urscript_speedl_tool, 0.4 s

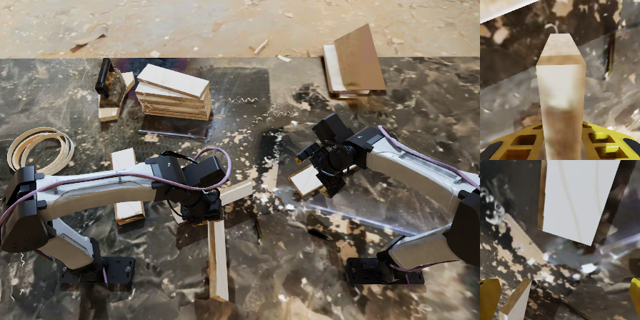R 202 743 398, -26 95 19, 61 31 -73, 94. L -81 733 266, 30 95 -6, 95 -29 11, 16. Camera 859, -1 85 52, 100 1 0

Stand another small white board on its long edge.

speedl(in_tool([0.121, -0.008, 0.064, -0.30, 0.09, 0.27]), a=5) # right
rq_move(0) # right
speedl(in_tool([-0.015, -0.106, 0.035, 0.31, 0.12, -0.32]), a=5) # left
rq_move(255) # left
